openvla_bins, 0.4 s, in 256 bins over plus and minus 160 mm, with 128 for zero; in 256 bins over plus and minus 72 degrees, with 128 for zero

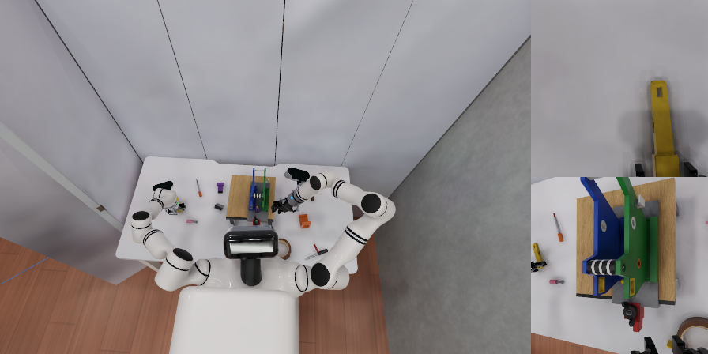R 50 144 1252, -44 40 80, 90 23 38, 22. L -463 176 1551, -10 30 95, 93 -32 19, 43. Camera 1465, 0 -48 -88

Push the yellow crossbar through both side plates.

128 128 128 128 128 128 100 126 129 130 128 128 128 203
